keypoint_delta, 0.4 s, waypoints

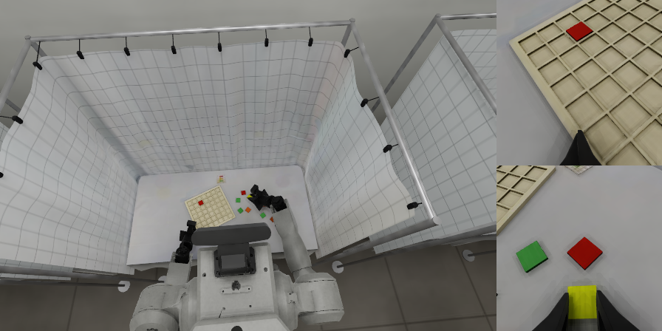R 12 1342 466, -69 61 40, 56 10 82, 22. L -291 1336 300, 7 62 78, 98 11 -17, 0. Camera 1355, 0 90 45, 100 0 0

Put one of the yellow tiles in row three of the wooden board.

R482466506498503487485501480
